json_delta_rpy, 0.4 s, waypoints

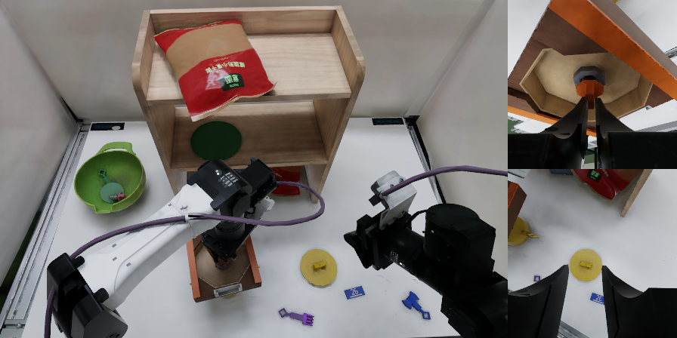R 236 -192 281, 74 45 -51, 52 -85 0, 35. L 225 66 171, 2 -1 -100, -59 -81 0, 8. Camera 0 11 831, 56 -2 -83, -1 -100 2

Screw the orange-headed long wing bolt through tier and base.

{"right": {"position": {"x": -0.7, "y": -0.2, "z": -1.0}, "rotation": {"roll": 0.5, "pitch": -0.1, "yaw": -0.1}}, "left": {"position": {"x": 2.0, "y": -5.1, "z": -4.4}, "rotation": {"roll": 1.0, "pitch": 0.5, "yaw": -51.2}, "grip": 0.00}}
